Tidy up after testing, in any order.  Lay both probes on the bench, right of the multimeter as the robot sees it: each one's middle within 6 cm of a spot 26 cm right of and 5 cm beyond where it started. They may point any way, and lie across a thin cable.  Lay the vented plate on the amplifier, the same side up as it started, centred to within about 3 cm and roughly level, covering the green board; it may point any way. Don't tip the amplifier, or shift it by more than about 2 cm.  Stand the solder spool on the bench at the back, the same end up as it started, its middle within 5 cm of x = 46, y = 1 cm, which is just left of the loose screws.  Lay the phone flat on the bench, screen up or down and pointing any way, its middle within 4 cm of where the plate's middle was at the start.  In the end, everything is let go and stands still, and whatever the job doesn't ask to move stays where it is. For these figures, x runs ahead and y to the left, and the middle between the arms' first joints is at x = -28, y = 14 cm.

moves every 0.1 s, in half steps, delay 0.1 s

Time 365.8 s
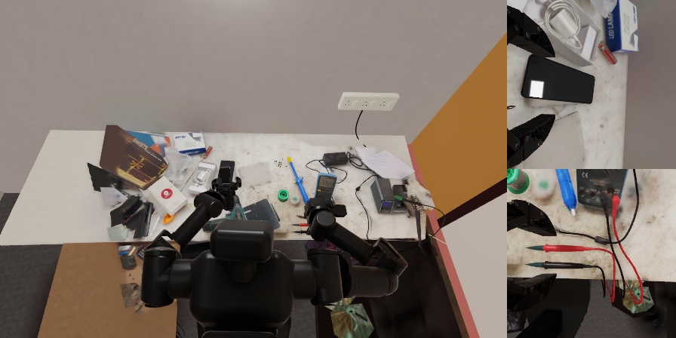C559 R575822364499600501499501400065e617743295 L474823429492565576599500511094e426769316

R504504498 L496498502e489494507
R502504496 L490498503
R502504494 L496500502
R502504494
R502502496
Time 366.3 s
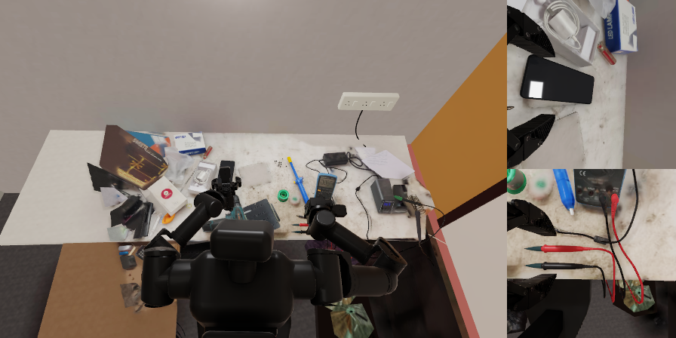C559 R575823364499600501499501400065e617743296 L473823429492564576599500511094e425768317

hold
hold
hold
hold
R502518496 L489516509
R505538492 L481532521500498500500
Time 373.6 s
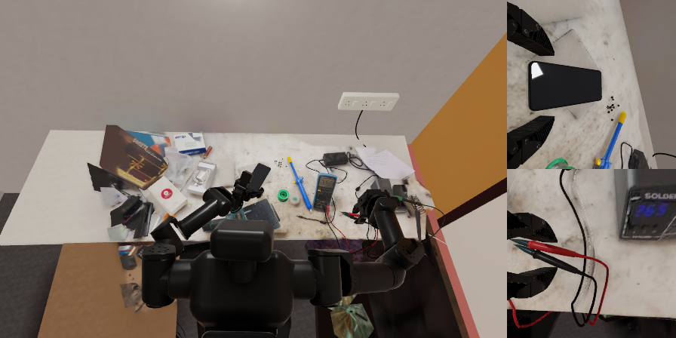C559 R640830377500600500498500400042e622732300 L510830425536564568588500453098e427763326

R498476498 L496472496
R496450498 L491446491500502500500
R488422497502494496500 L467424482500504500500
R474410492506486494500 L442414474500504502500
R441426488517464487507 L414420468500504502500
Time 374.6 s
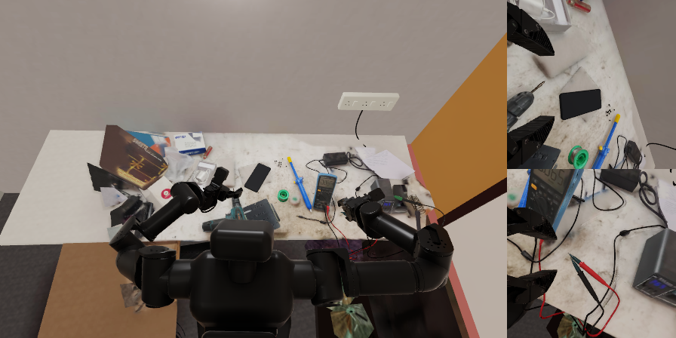C559 R613807377512593536555524420054e630696292 L480802411539567563585500447098e397753317

R381502480526434478510 L473482486
R383506488526436478507 L490494497
R385510504527438480510
R387514517527438480507
R392520533528438478510
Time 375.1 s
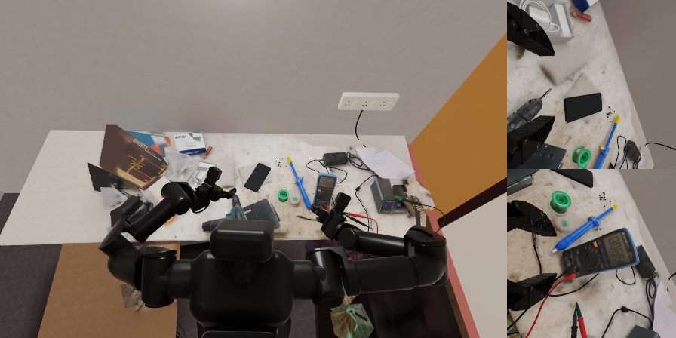C559 R582806379499576564595521476066e629703292 L477800409539567563585500447098e393751314

R399520547530440478507
R402518558531444480509
R402514564531444482507
R421526569523460487506
R445538573513478493500
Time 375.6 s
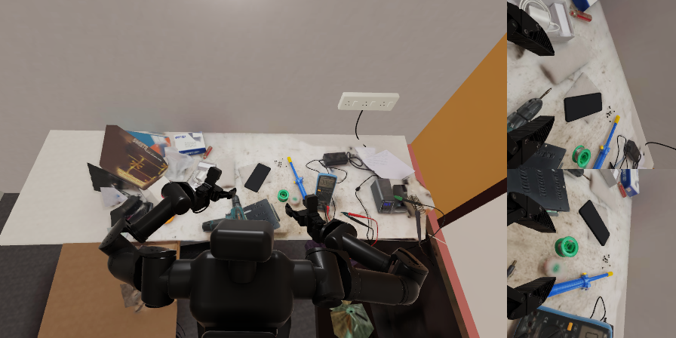C559 R556813394474560576595502532078e623734286 L477800409540567563585500447098e393751314

R466538562506490496500
R481532551
R492520528
R497506510
hold
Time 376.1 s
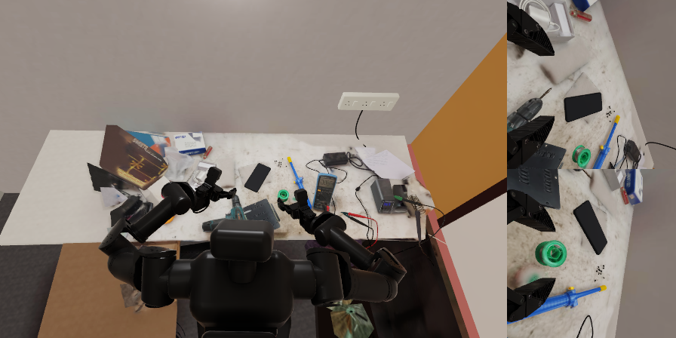C559 R552818402472559576594500534078e616746290 L477800409540567563585500447098e393751314

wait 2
R495516512
R491530521
R486536523
R488532523
R493528522
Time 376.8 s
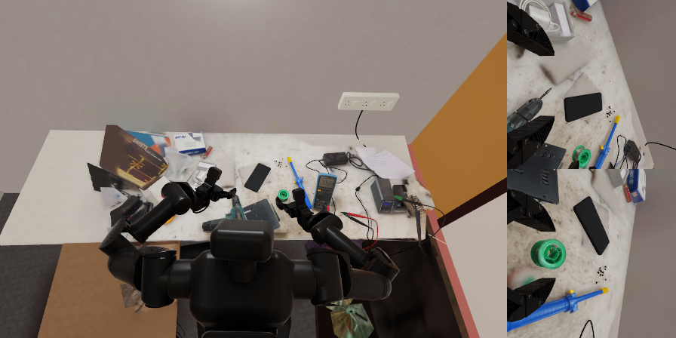C559 R550825406472559576594500534078e612751292 L477800409540567563585500447098e393751314

R495524520
R497514512500502500460
R498504504500500500460
R500498502500500500463
R500500502500500500480
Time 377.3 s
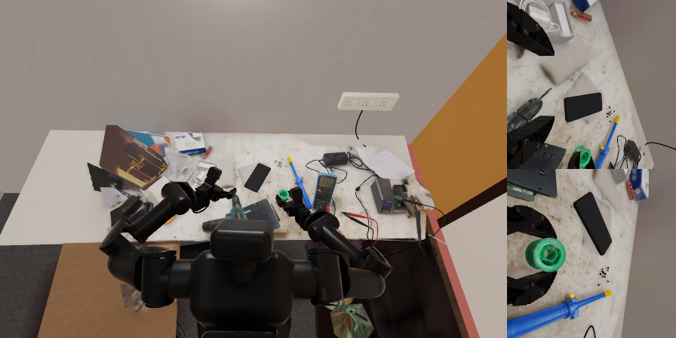C559 R549827408472559576594500534055e610753294 L477800409540567563585500447098e393751314

R500500500500500500480
R500500500500500500480
R500500500
hold
R500484500
R500470500
R500460504
R499456508
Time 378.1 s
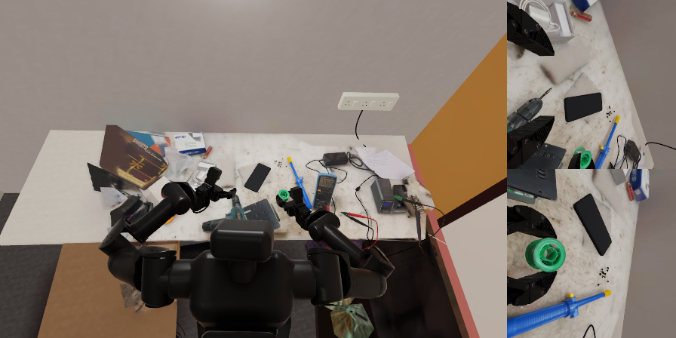C559 R549824407472560575594501534055e611752294 L477800409540567563585500447098e393751314

R500470506
R500484506
R500494504
R500494502
R500494502
R500494504
R500496502
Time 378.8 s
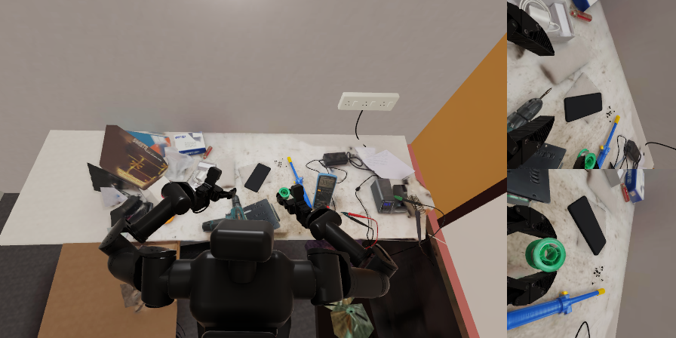C559 R549821408472559576594500534055e611751296 L477800409540567563585500447098e393751314

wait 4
R492496528500504500490
R484492553500506500490
R470486586502510500490
R467488604502512500490
R458490619502512502490
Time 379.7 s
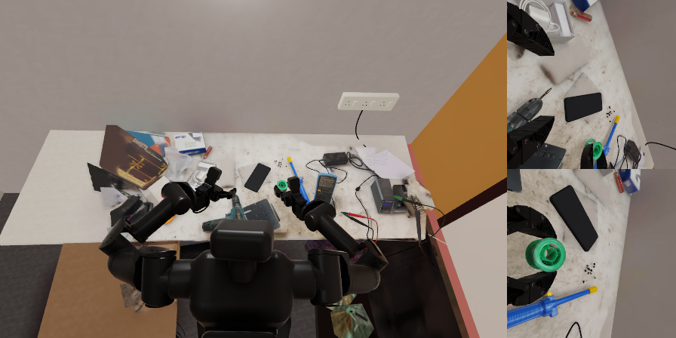C559 R544819426478559578596500527055e600755308 L477800409540567563585500447098e393751314

R461494628500512500490
R459500630500512500490
R461504630500512500490
R460508622500510500490
R462506616500510498490
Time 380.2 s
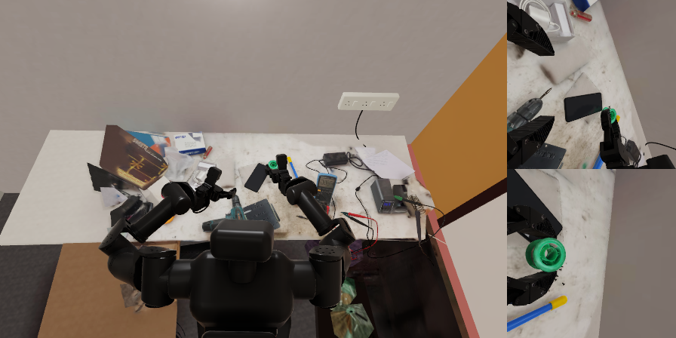C559 R535820457487559580599501516055e577756330 L477800409540567563585500447098e393751314

R474520582500506498490
R482534553500504500490
R499542520
R498534504
R500516500
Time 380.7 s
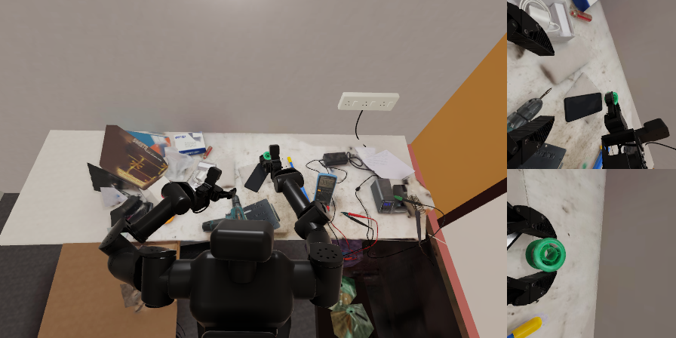C559 R532826467489559580599501513055e560750341 L477800409540567563585500447098e393751314

R498506498
R498500500
hold
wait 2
R500502500500500498523
R500502500500500498523
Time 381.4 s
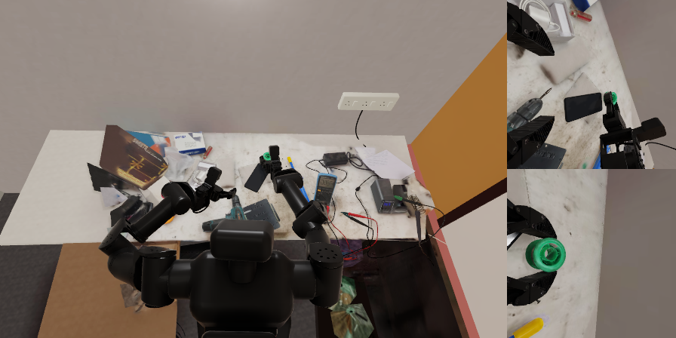C559 R532827467489559580599500513063e559750342 L477800409540567563585500447098e393751314

R498500500500500500520
R500504498500500500509
R500504498
R500504496
R498504496
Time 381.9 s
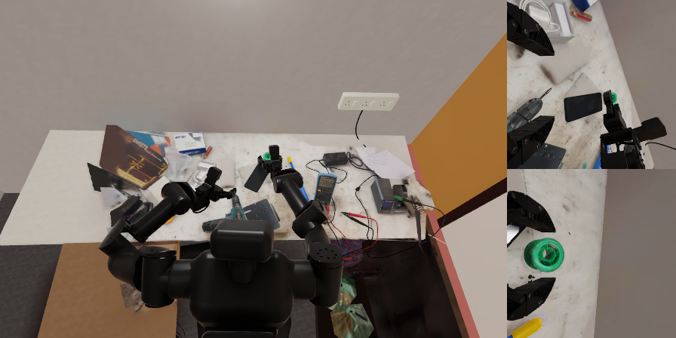C559 R531827467489558580599500513077e561750341 L477800409540567563585500447098e393751314

R500504498
R505482482496498500500
R504458464496496500500
R518434441496494500500
R525430420492492499500
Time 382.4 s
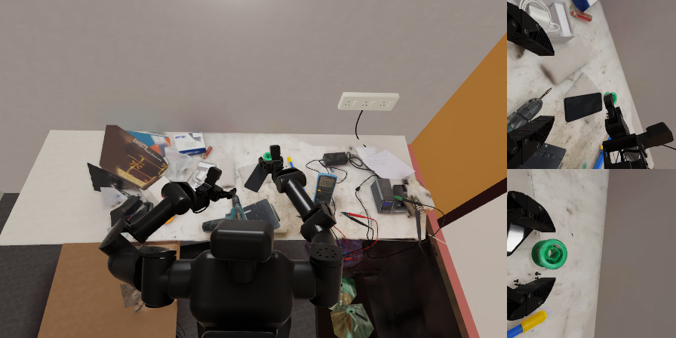C559 R533821460488562578599500515077e572752335 L477800409540567563585500447098e393751314

R544428409492490497500
R553432403494490498500
R556442406494492498500
R552446409492494499500
R543456431494494500500
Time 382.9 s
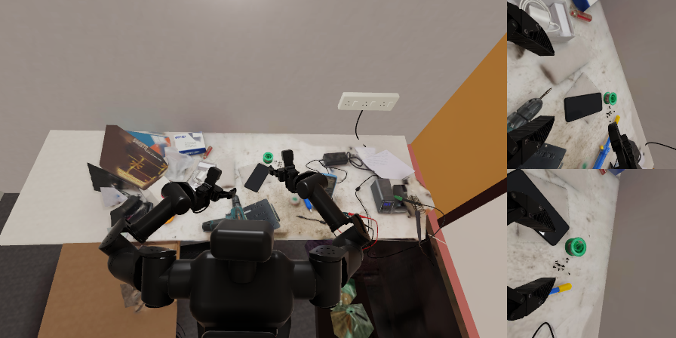C559 R547804434483569571597501522077e598751322 L477800409540567563585500447098e393751314

R536466448496496498500
R518484471
R505492490
hold
hold
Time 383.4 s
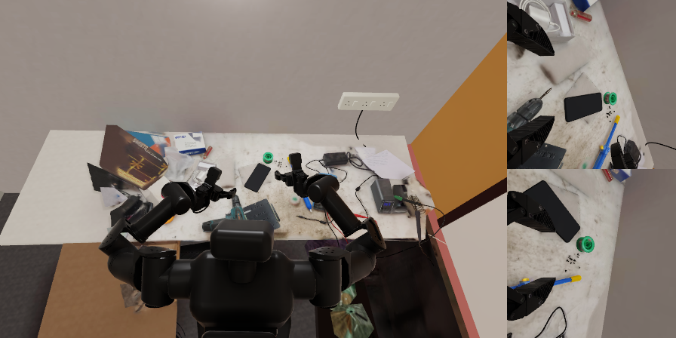C559 R550801429483570569597500524077e605748317 L477800409540567563585500447098e393751314

hold
hold
hold
hold
hold
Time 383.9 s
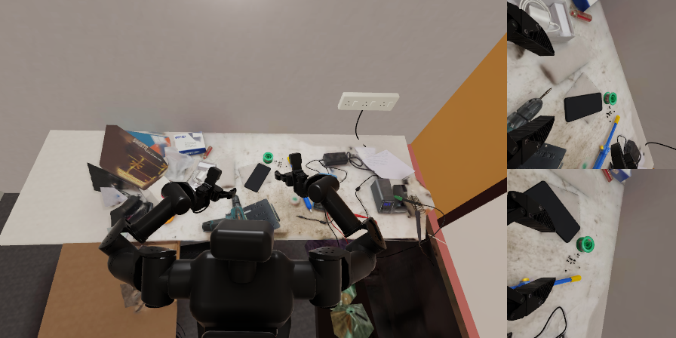C559 R550801429483570570597500524077e605748317 L477800409540567563585500447098e393751314

hold
hold
hold
hold
hold
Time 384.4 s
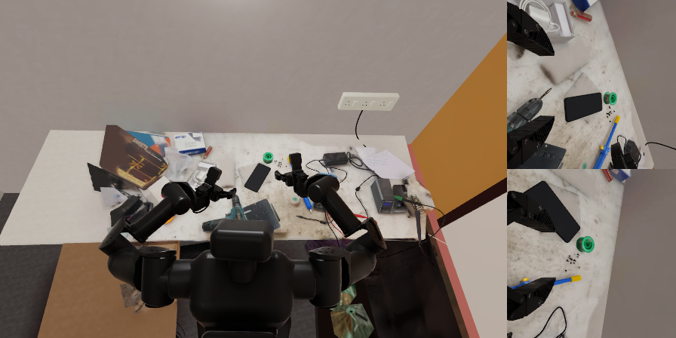C559 R550801429483570570597500524077e605748317 L477800409540567563585500447098e393751314

hold
hold
hold
hold
hold
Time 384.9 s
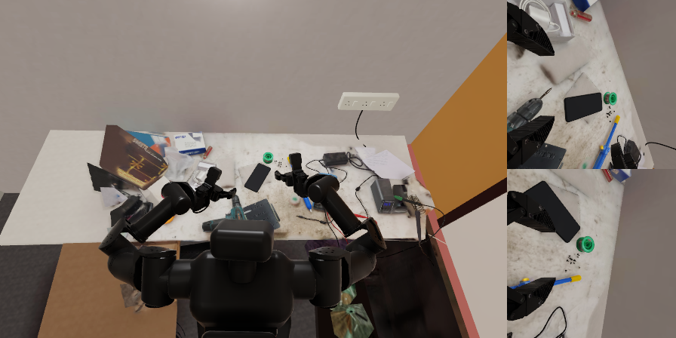C559 R550801429483570570597500524077e605748317 L477800409540567563585500447098e393751314

done
